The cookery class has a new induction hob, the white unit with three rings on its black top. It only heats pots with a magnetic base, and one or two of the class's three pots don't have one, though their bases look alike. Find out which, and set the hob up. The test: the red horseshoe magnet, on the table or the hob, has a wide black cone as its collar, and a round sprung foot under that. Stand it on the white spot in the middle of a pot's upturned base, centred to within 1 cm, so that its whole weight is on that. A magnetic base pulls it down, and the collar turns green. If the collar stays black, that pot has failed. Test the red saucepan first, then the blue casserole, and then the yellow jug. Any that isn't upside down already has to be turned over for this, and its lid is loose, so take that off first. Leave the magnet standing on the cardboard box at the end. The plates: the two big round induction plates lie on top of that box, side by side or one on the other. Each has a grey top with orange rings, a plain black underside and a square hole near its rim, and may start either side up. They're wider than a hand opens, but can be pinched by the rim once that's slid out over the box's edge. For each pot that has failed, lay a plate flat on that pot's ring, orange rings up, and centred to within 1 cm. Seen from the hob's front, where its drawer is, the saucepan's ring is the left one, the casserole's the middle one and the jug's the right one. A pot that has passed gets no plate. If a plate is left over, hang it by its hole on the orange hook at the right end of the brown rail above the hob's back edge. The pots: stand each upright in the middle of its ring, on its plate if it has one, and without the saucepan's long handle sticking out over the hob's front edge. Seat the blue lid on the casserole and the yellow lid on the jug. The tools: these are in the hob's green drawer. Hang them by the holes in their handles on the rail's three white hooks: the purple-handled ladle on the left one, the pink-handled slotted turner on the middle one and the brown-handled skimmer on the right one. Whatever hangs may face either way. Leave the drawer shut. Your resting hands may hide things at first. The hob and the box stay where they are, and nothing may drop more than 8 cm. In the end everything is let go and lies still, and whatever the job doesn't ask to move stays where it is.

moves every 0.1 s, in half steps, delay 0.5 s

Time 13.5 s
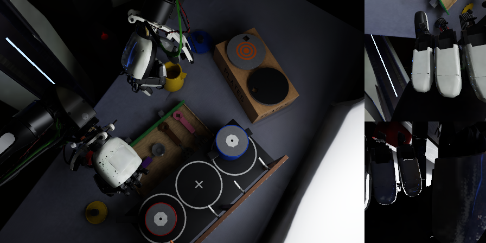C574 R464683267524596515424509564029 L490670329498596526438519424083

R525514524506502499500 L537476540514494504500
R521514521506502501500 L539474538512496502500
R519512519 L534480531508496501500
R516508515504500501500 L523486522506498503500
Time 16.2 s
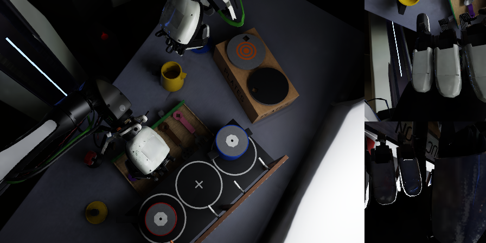C574 R478692278523594525427500568029 L509656351485586549444534424091

R500516500500500500473
R500506498500502500473
R498504498500502500486
R498502498498500500489
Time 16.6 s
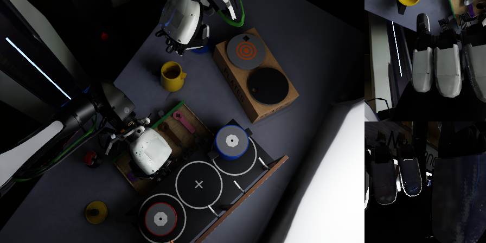C574 R479699279524594526427500569029 L509656351485586549444534424091

R498502498498500502489
R498504500500500502489
R498472498
R498442498
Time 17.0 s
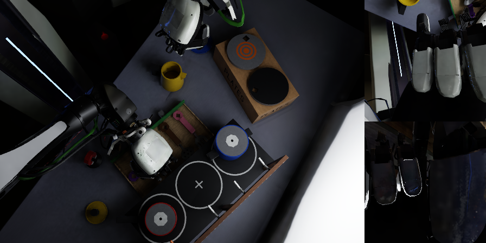C574 R479701279524594526427500569015 L509656351485586549444534424091

R502452498
R505474491
R497496493
R495502493
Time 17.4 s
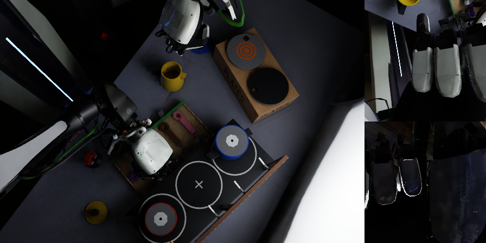C574 R479701279524594525427500569015 L509656351485586549444534424091

R497500495
R497500495
R497500495
R497500493
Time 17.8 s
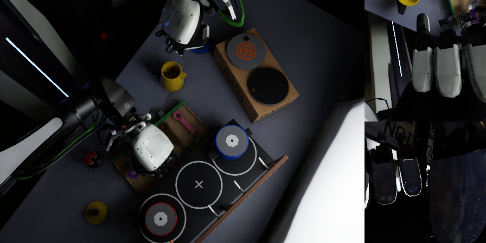C574 R480694280524593527427500568015 L509656351485586549444534424091

R497500493
R497502495
R499502496
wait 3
R506486499499498496490
R514472498499494492490
R529440498499488482490
R543410498498484471490
R544390501497480467490
R540386500497480467490
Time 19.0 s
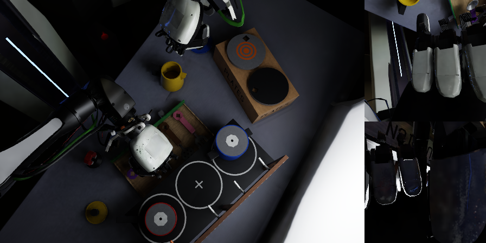C574 R479694280524593526427499568015 L509656351485586549444534424091

R532384503497480465490
R526382504495480465490
R526400500490480470490
R533416497484480473490
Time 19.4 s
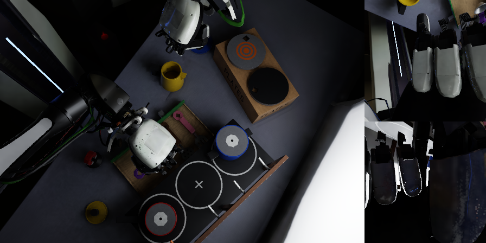C574 R485683280533590528422510562015 L509656351485586549444534424091

R543446494479480479490
R552468491475480480490
R554484492470482485490
R552494491467484489490
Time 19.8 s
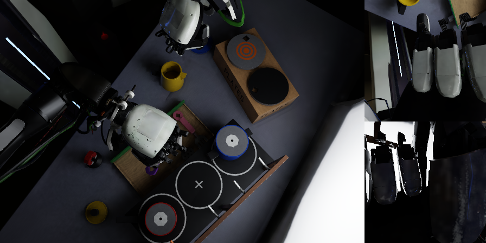C574 R491663281547583531419528551015 L509656351485586549444534424091

R549498497467482491490
R548500503467480493490
R542504502466482495490
R540504502466482495490
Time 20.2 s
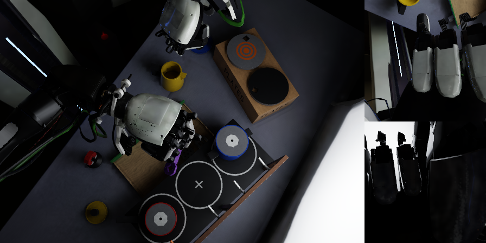C574 R501649280558577525419550531015 L509656351485586549444534424091

R536510505466482495490
R532512505464482497490
R529518506464484499490
R527518508464484499490
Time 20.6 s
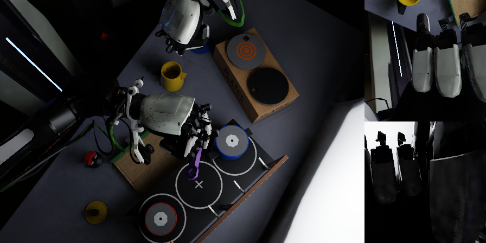C574 R509648279561578515421560511015 L509656351485586549444534424091

R525522510464484501490
R523524509463484503490
R521528509463486503490
R517530509463486503490
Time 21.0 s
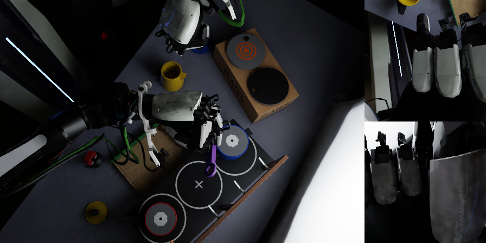C574 R516648280563577504424563487015 L509656351485586549444534424091

R517532509465486503490
R517532509463486505490
R521524505461488502490
R526518504462488500490
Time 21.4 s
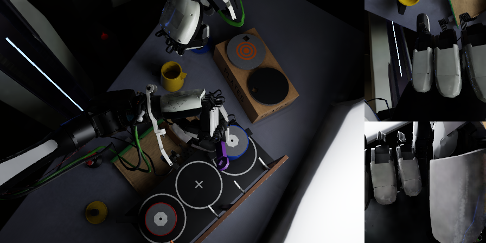C574 R521652281564576490427556460015 L509656351485586549444534424091

R530508500462490498490
R533504497462494496490
R521502497478496499490
R519504497486498500490
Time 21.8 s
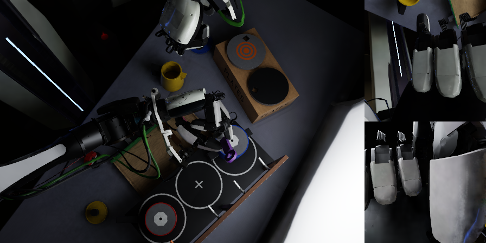C574 R524657283565573476432542440015 L509656351485586549444534424091

R519502495486498498490
R519504493486498498490
R515504494490498501490
R513504494
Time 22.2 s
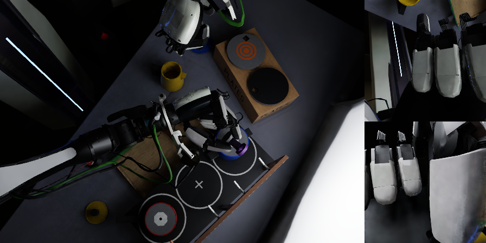C574 R530658283567564463436526428015 L509656351485586549444534424091

R511504492496500499490
R511502492
R511502492
R507500495
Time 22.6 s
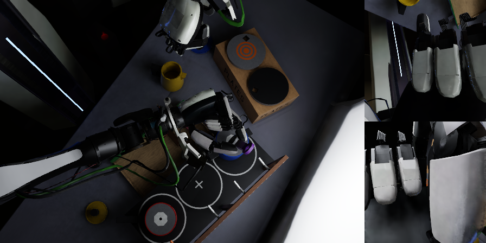C574 R532659282569560459437520425015 L509656351485586549444534424091

hold
hold
hold
R506504499
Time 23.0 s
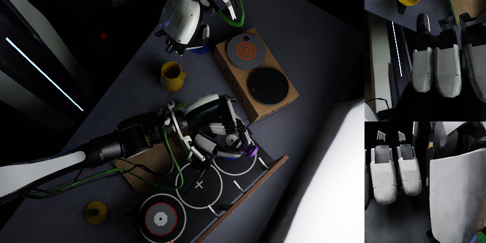C574 R535660280568559457437517424015 L509656351485586549444534424091

R513506494
R516508488
R516508484
R510506487
R508508489
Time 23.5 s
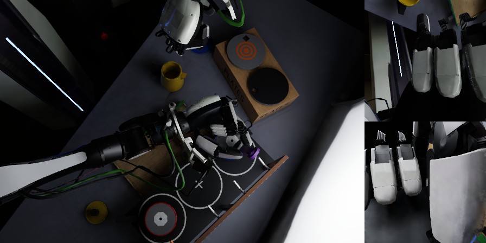C574 R535660279568559457438517424015 L509656351485586549444534424091

R508512485
R509512481
R509516479
R509520479501504506490
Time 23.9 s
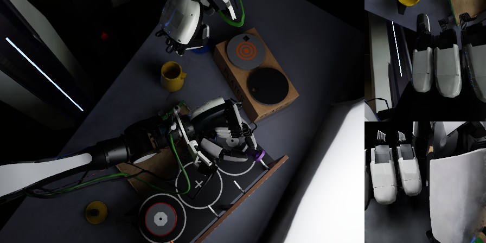C574 R538660278570558458438518423015 L509656351485586549444534424091

R507522477501504506490
R503522478503504507490
R501522478503506508490
R499522478503506508490
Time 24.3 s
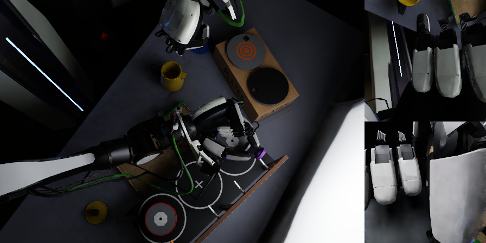C574 R540660279572556459440519422015 L509656351485586549444534424091

R499522480503506508490
R497522477503506508490
R497522479503506508490
R497522479503506508490
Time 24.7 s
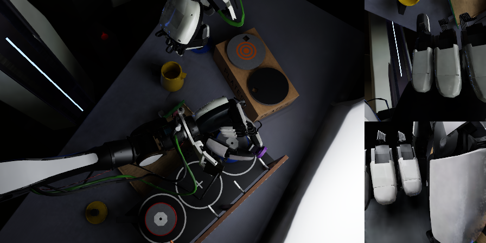C574 R541660279573555459441519421015 L509656351485586549444534424091

R497522479503506508490
R497522479503506508490
R497522477503504508490
R497522477503504508490
R497522477503506508490
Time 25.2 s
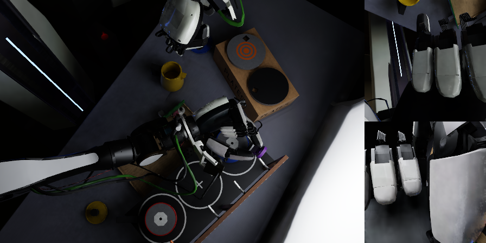C574 R541660279573555459441519422015 L509656351485586549444534424091

R497522477503506508490
R497522477503506508490
R494514487501504506490
R491506495
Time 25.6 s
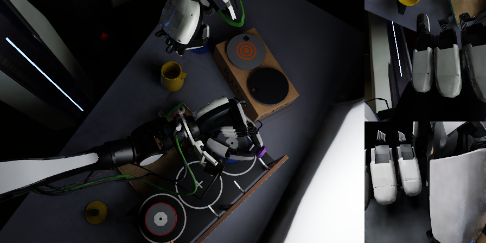C574 R541660279573555459441519422015 L510656351485586549444534424091

R487500504499500504490
R488492514498496502490
R485492508488494510490
R481494495481490521490
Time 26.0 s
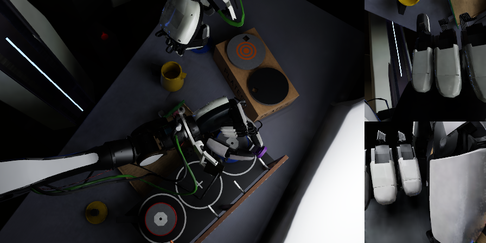C574 R541660279573555459441519422015 L510656351485586549444534424091

R479496481478490529490
R478496468474494528490
R483494467476496523490
R486494472482498515490
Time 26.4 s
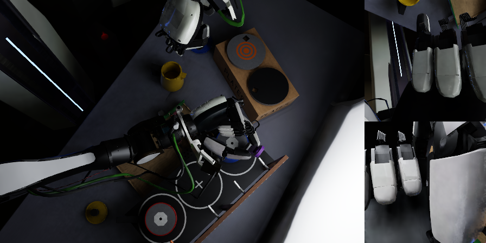C574 R539660280571557458441516421015 L510656351485586549444534424091

R489492476484498510490
R490494482486498510490
R492494485487498508490
R494492485487498506490
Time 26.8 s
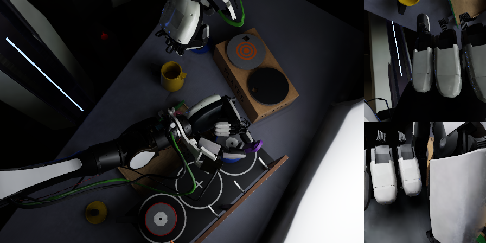C574 R536660280564563456447495416015 L510656351485586549444534424091

R492494485487496508490
R490492484484496510490
R488492484484494512490
R490492486484494514490
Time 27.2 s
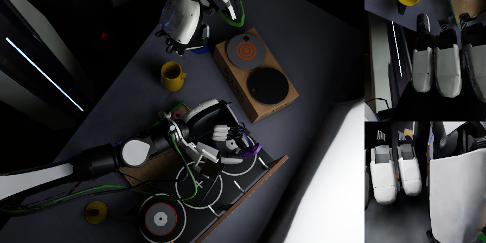C574 R534660277559565452450483415015 L510656351485586549444534424091

R490492486484494514490
R493490491489494508490
R497492493495498503490
R499496496
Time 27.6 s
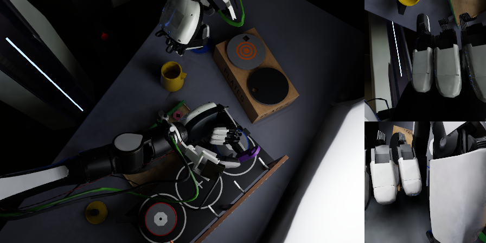C574 R532660275555566448453474416015 L510656351485586549444534424091

R500496498
R500496500
hold
R500496498
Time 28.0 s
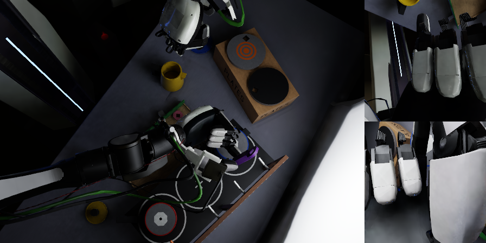C574 R530660273551565444460461417015 L510656351485586549444534424091

R500496498
R500496498
R500496498
R500496498
R500496498
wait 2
R507498493
R514500490
R516504484
R517506482
R509506491
R509508493
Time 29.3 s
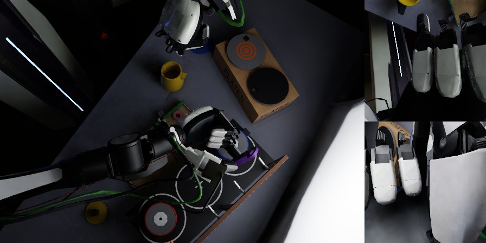C574 R530660273551565444460461417015 L510656351485586549444534424091

R510508489
R510508487
R508510487
R510510487
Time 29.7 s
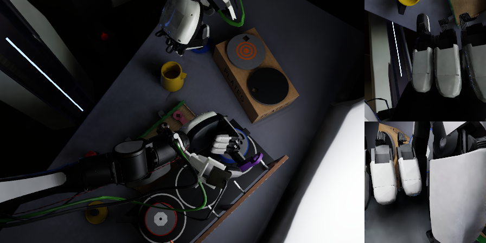C574 R532660270551565444460460418015 L510656351485586549444534424091

R508510489
R505508493
R503504496
R501502496
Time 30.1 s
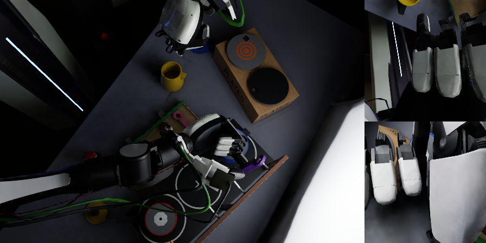C574 R534661269551565444460461417015 L510656351485586549444534424091

hold
hold
R500502500500500500532
R500502500500500500532
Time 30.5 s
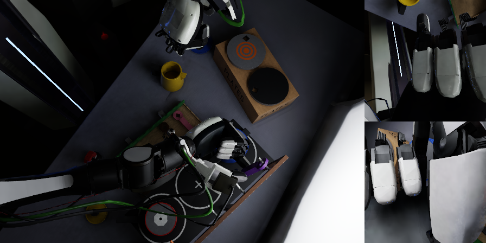C574 R535661267551565444459461417015 L510656351485586549444534424091

R500502498500500500524
R500502498500500500515
R500504500500500502510
R500504502500500502507
R500502500500500500505
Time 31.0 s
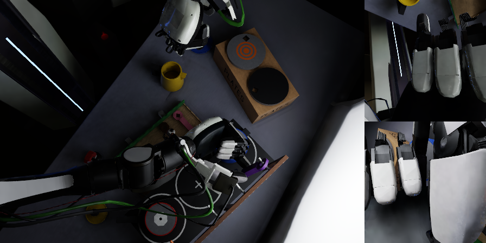C574 R535661267551565444459461417021 L510656351485586549444534424091

R500502500500500500505
hold
hold
hold
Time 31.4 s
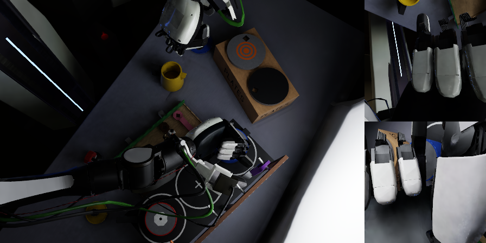C574 R535661267551565444459461418036 L510656351485586549444534424091

hold
hold
hold
hold
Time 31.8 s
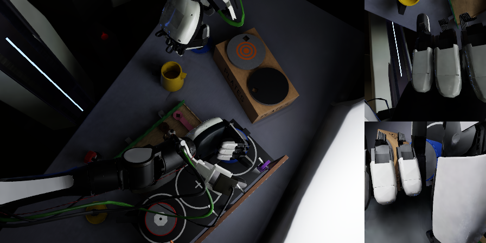C574 R535661267551565444459461418037 L510656351485586549444534424091

hold
hold
hold
hold
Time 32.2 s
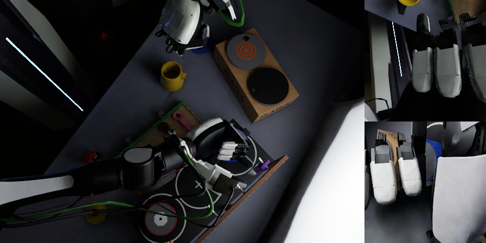C574 R535661267551565444459461418037 L510656351485586549444534424091

hold
hold
hold
hold
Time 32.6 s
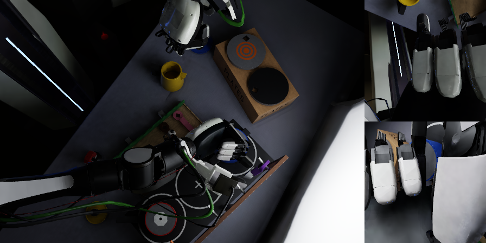C574 R535662266551565444459461418037 L510656351485586549444534424091

hold
hold
hold
hold
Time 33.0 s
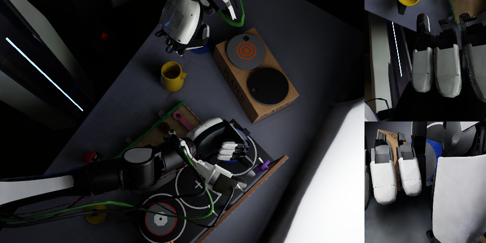C574 R535662267551565444459461418037 L510656351485586549444534424091

hold
hold
hold
hold
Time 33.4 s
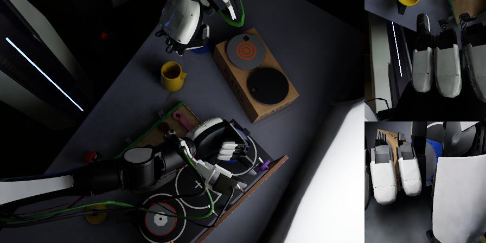C574 R535662267551565444459461418037 L510656351485586549444534424091

hold
hold
R495498505 L497502492496502501500
R491494507 L496506483492504503500
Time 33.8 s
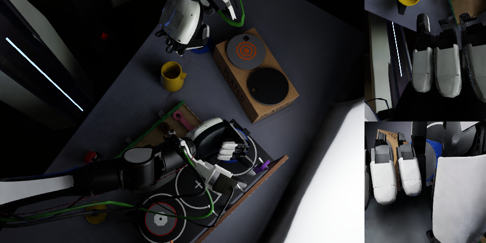C574 R535662267551565444459461418037 L510656351485586549444534424091

R479484517 L495510467481506503480
R470478526 L495514455473510502480
R454478522495496491500 L492518444469510502464
R445478514490496484500 L490520442469508502472
R434492498487498480500 L482524441473510502461
R427504487483498477500 L474530442478512501472
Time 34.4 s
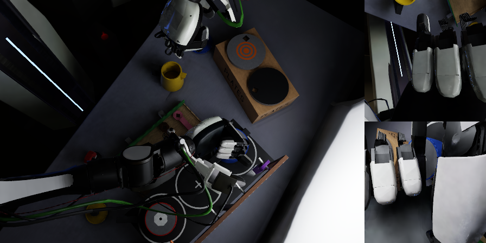C574 R534662268550566444459461418037 L509657348487588545441530425090

R440508483487500482500 L474526454486510500485
R440502481487502482496 L468532457488510500493
R436494482485502480500 L464540454486512498500
R431490486485502480500 L460548456488512498500
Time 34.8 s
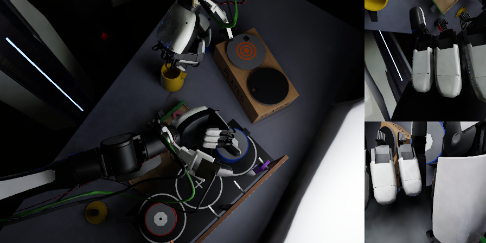C574 R527658273556559442458460419037 L508660336491596526434514426051

R425488485483504481500 L459556464490508499500
R423480485483504481500 L457564473492504499500
R423480485485504482500 L461568480494502499500
R421480484480506483492 L464566481494500497500
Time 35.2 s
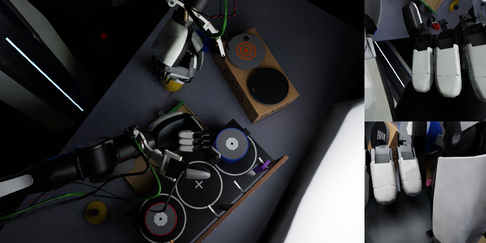C574 R515659271564544437453458423037 L504665327495599513429506430029

R419484484478508485492 L469566479495498495500
R429488485484506487495 L472560484496498497500
R432496484479506489500 L475548466492498497500
R428502481471510488500 L480538444485498492500
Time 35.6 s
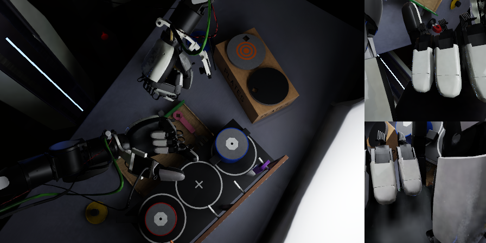C574 R502656269568527432446455428037 L498676319500600504425503434028

R440508483479510493500 L483528449487498494500
R440510483479508495500 L484524455492498497500
R432506484471508494500 L491518454491500495500
R444504484479508495500 L497512463491498495500
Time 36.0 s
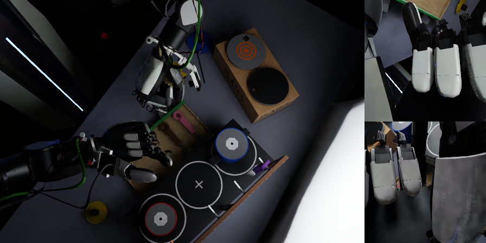C574 R488653267568509427439452437031 L494687315505600499425503434028

R441504487478508497500 L494508483
R435496488473508494500 L496506497
R445498488478508497500
R455496489480506499500
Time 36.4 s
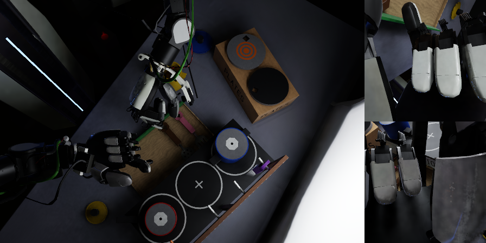C574 R476654264564491424433446450031 L491691305511599489425501434028

R458492494480506497500
R461492492482506497500
R466496495488504498500
R476496496490502499500
